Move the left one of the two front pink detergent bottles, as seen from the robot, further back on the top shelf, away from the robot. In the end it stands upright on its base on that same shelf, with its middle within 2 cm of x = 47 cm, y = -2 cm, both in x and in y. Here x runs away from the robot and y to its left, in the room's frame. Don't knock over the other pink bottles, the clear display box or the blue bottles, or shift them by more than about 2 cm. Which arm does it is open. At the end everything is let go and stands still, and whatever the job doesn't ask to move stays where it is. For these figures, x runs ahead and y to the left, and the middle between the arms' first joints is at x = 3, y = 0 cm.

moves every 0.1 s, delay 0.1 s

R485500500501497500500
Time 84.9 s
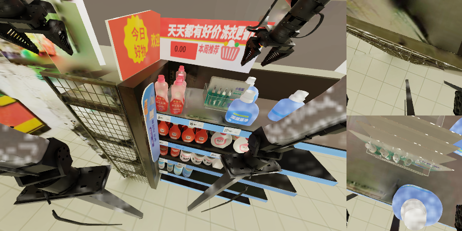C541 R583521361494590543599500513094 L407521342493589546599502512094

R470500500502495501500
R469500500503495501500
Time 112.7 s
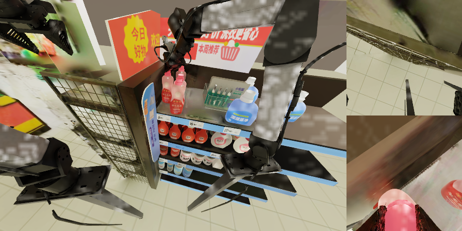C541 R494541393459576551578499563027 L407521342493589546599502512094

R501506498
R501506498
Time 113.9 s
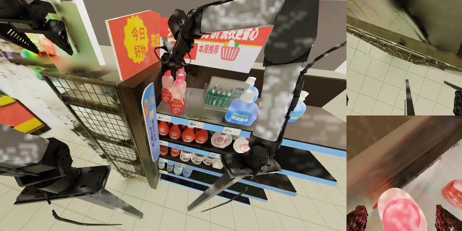C541 R494542393459576551578499563061 L407521342493589546599502512094

R500502499
hold
R501490500
R501479499
R506466491
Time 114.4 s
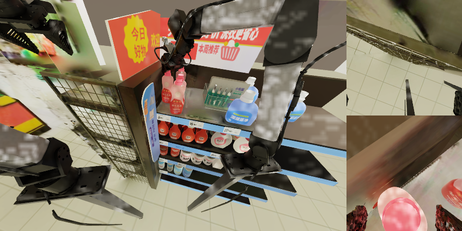C541 R494542392460576551578499563061 L407521342493589546599502512094

R512458485
R517471479
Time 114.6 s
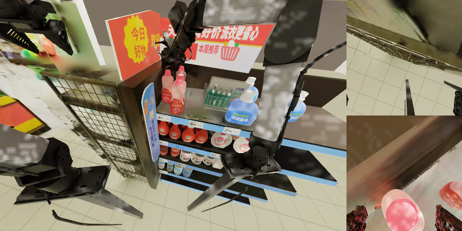C541 R494537392459575552578499563061 L407521342493589546599502512094

R519476478
R516478480
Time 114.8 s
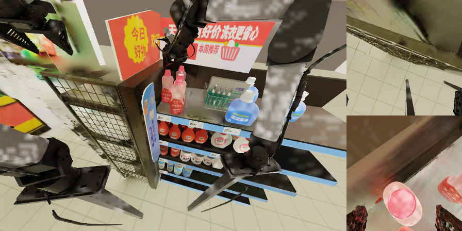C541 R496533389459576551578499563061 L407521342493589546599502512094

R514486483
R512496486
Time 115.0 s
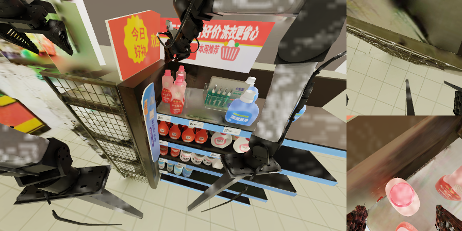C541 R498529387458574552578500563061 L407521342493589546599502512094

R510500488497500498500
R509499488498500498500
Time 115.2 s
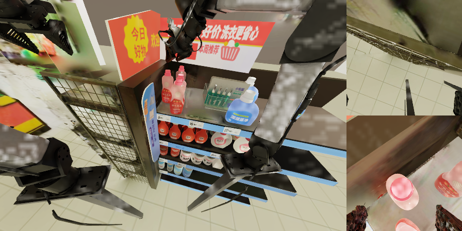C541 R500528386459575552578499563061 L407521342493589546599502512094

R509497488
R510494487
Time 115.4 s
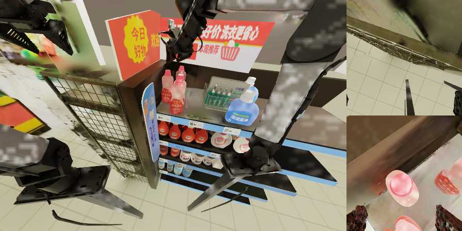C541 R500528385459576551578499563061 L407521342493589546599502512094

R508494490
R506496492
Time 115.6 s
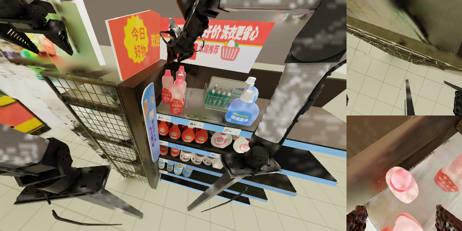C541 R501528384459575551578499563061 L407521342493589546599502512094

R504499494
R503500495
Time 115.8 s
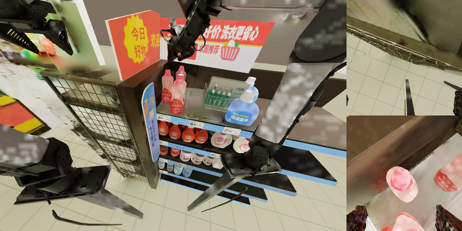C541 R502527383459575552578499563061 L407521342493589546599502512094

R503499495
R503499495
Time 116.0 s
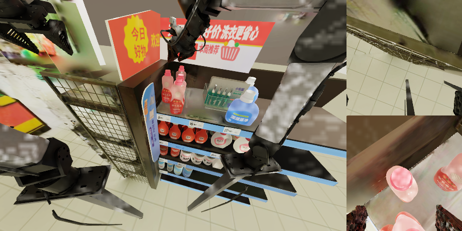C541 R502527383459575551578499563061 L407521342493589546599502512094

R503499496
R502498497
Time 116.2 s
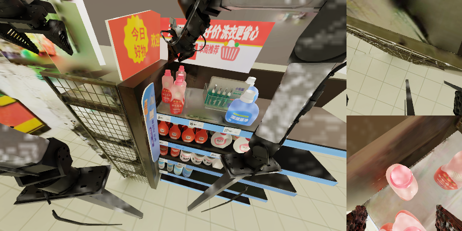C541 R502527383459576551578499563061 L407521342493589546599502512094

R501498498
hold
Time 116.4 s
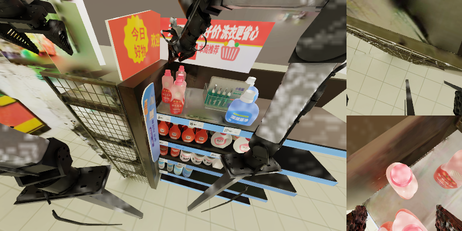C541 R503527382460576551578499563061 L407521342493589546599502512094

hold
hold
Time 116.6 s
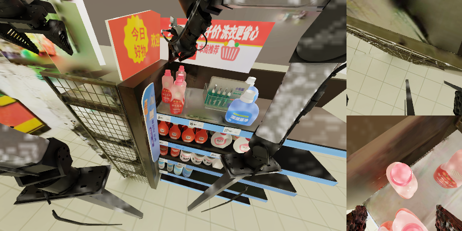C541 R503527382460576551578499563061 L407521342493589546599502512094

hold
hold
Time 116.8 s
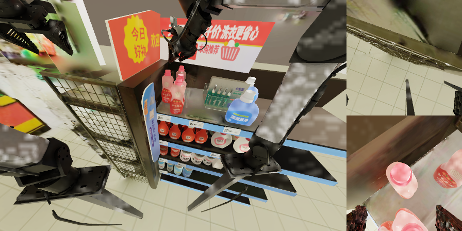C541 R503527382460576551578499563061 L407521342493589546599502512094

hold
hold
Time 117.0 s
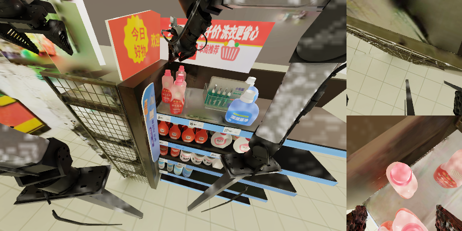C541 R503527382460576551578499563061 L407521342493589546599502512094

hold
hold
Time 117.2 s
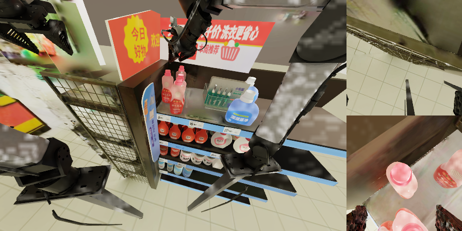C541 R503527382460576551578499563061 L407521342493589546599502512094

hold
hold
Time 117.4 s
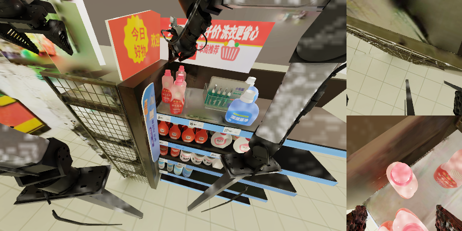C541 R503527382460576551578499563061 L407521342493589546599502512094

hold
hold
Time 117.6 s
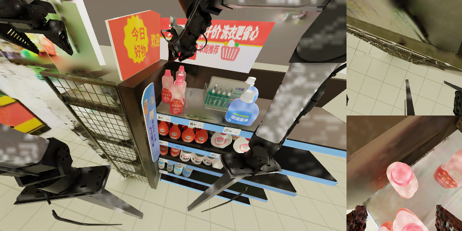C541 R503527382459576551578499563062 L407521342493589546599502512094

done
